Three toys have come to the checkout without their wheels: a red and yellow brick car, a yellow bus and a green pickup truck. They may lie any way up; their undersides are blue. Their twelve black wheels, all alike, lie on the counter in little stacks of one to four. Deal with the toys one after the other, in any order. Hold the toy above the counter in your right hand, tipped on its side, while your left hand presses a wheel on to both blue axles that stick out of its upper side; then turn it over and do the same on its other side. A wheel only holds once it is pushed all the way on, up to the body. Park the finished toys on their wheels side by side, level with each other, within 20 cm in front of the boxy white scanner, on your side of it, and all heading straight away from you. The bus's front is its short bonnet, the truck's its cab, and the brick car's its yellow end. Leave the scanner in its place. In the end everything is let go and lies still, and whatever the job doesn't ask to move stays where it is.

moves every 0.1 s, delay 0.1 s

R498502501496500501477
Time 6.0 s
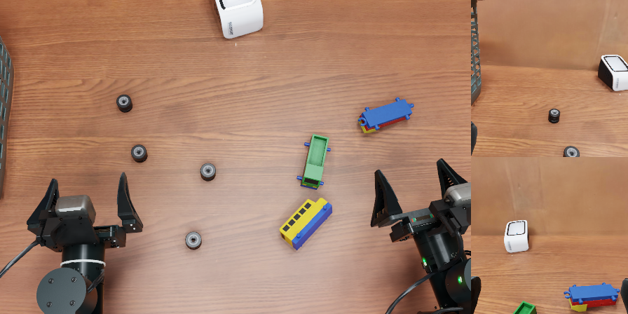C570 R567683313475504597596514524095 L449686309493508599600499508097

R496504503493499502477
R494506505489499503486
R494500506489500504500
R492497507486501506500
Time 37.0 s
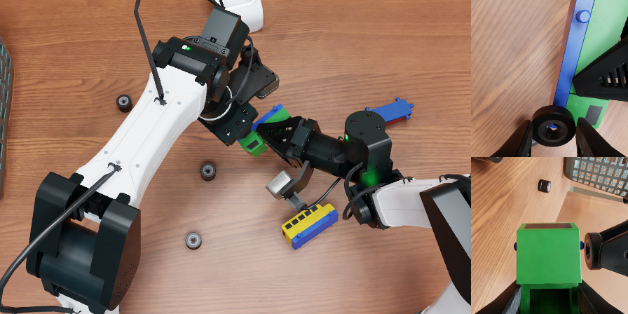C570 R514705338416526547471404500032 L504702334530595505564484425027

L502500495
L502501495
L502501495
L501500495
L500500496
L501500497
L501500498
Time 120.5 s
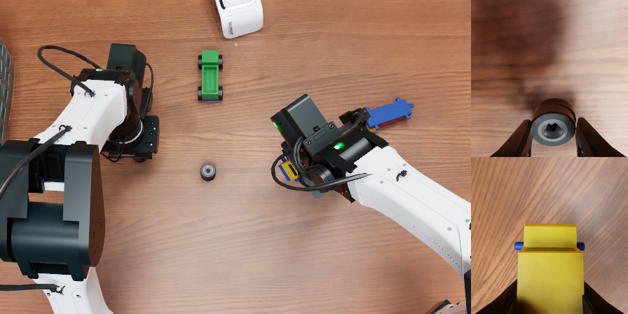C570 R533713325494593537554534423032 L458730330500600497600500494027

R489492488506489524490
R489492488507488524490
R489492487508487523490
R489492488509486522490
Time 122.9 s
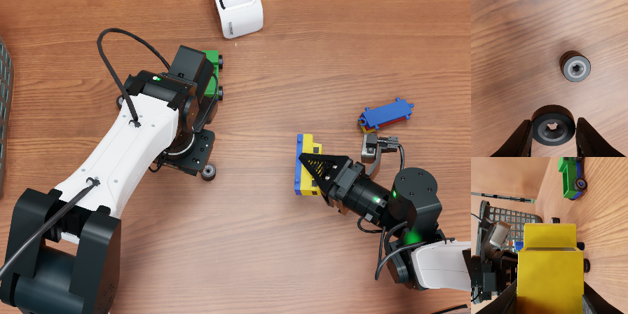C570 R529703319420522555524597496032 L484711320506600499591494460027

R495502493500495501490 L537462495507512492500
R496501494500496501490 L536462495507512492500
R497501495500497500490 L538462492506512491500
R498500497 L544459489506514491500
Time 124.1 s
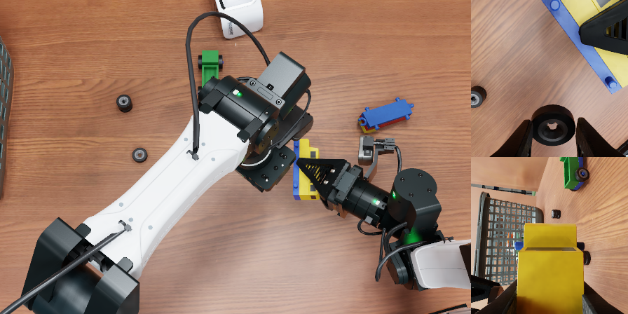C570 R528703317417522552524597497032 L515694312520598502569487429027

L528489491501508494500
L525490494501507494500
L521489496502506495500
L518491498502504495500
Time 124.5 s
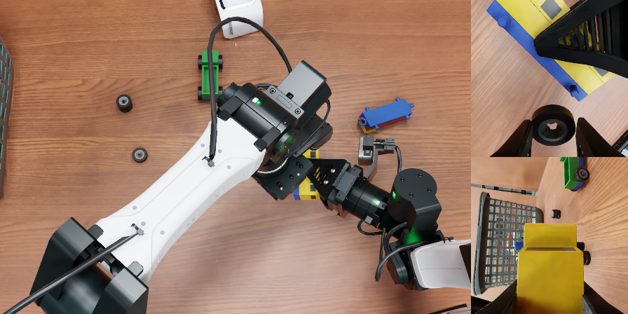C570 R528703317417522552524597497032 L520695310522598500565486425027

L516494499502503495500
L514496499501502496500
L512499497501503497500
L512502496500503497500
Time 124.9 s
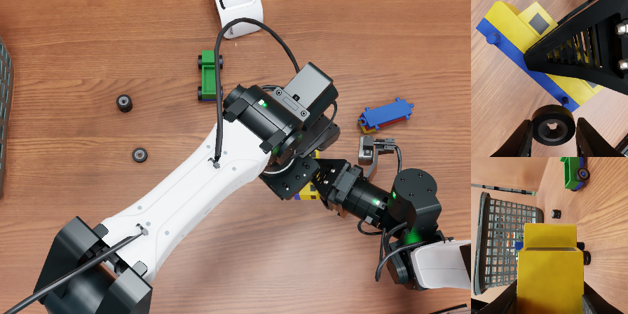C570 R528703317417522552524597497032 L523695310524597502563486423027

L510501495500502497500
L506501493
L505500493
L506498494
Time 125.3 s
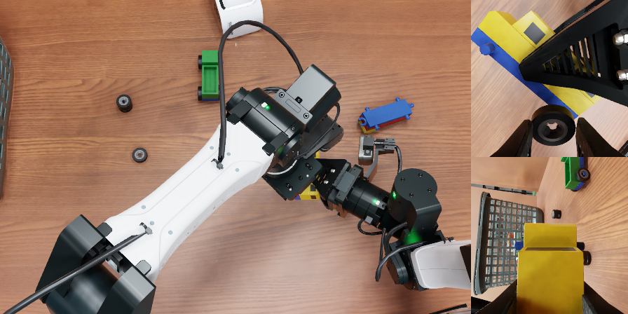C570 R528703317417522552524597497032 L524696311525597502562486423027

L506497494
L506497494
L505497495
L503498497
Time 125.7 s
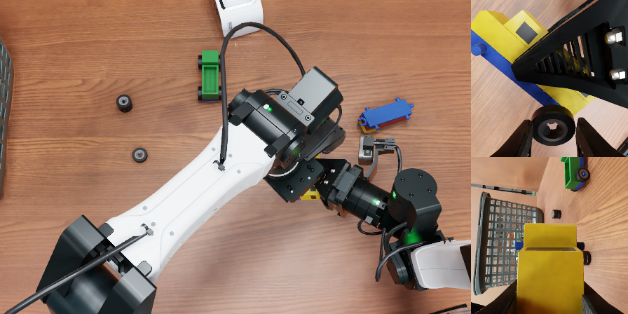C570 R528703317417522552524597497032 L525696310525597501561485422027

L502498499
L501498500
hold
hold
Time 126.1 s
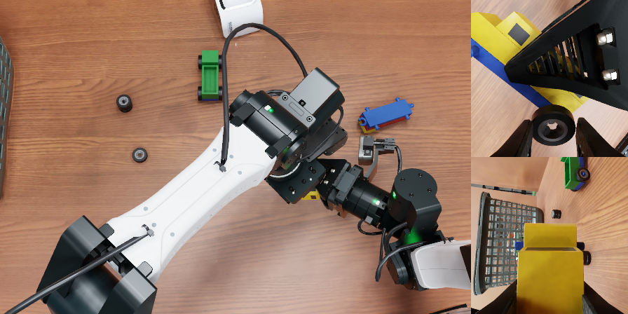C570 R528703317417522552524597497032 L525696309526597501561484422027

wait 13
L499501499499500501500
L499504497
L499507498498500502500
L499511498497500503500
L499514498496500503500
L499517498495500503500
L499516498495500503500
L500516498495500503500
L500516498495500503500
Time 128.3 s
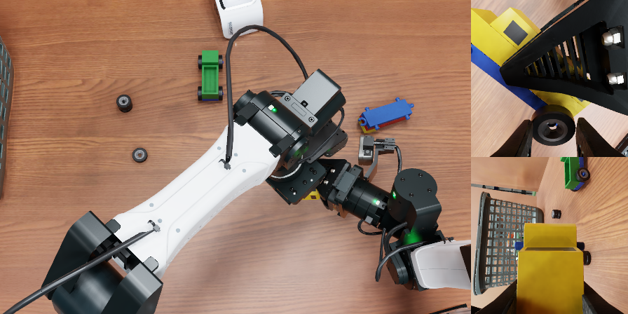C570 R528703317417522552524597497032 L525698309525597499561483423027

L501517498495500503500
L501515498496500502500
R499498500 L500512499497500502500
R499498500 L500509499497501501500
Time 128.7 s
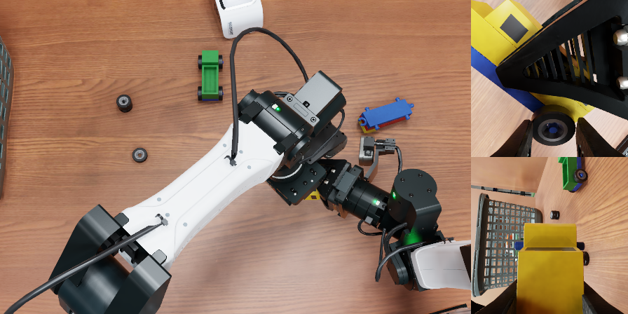C570 R529704318418523552524597496032 L526700309524597497561483423027

L500509499
L500509499
L500509499
L500508499
R500498500 L500507499
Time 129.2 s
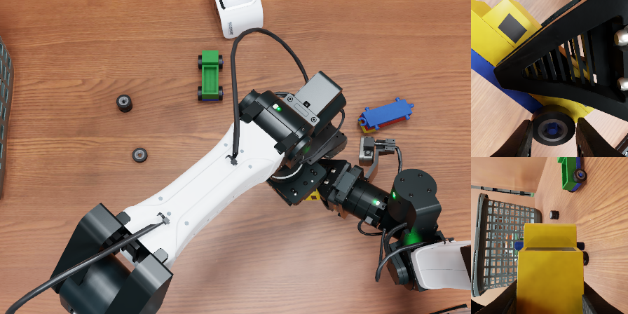C570 R529704317418523552525597496032 L526701308523597496561482423027

R499497501 L499506500
R499496501 L499505500
R498495501 L499504499
R498495501 L500504499
R498496501 L499502499
R499496501 L499500499
R499496501 L499500499499500501529
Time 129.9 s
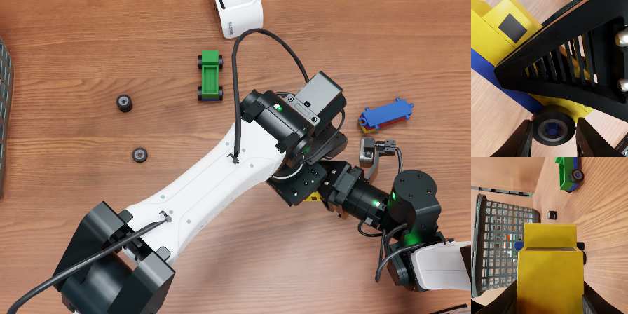C570 R529704317418524552525597495032 L526701308523597495561481423027

R498496501 L499501499500500501529
L499500499500500501515
R501502501 L499498500
R501503500 L499497500
